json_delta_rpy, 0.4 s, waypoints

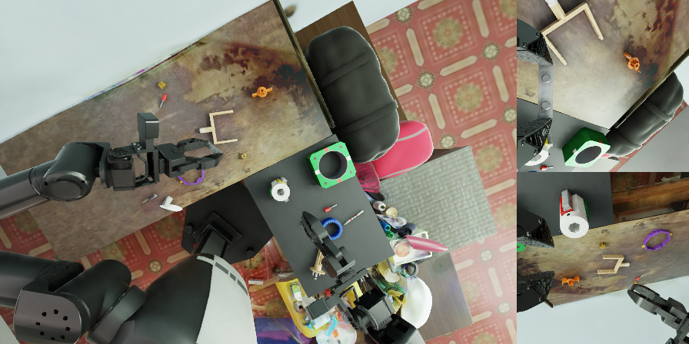R 359 -56 224, 18 80 -58, 41 47 78, 30. L 329 271 164, 62 -39 -68, 9 -83 55, 67. Camera 416 173 819, -8 -7 -99, 66 -75 0

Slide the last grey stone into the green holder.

{"right": {"position": {"x": 0.2, "y": -0.1, "z": 4.3}, "rotation": {"roll": 21.3, "pitch": 14.4, "yaw": -5.0}}, "left": {"position": {"x": 27.1, "y": -149.0, "z": 47.0}, "rotation": {"roll": -7.6, "pitch": -10.9, "yaw": -21.7}, "grip": 0.28}}
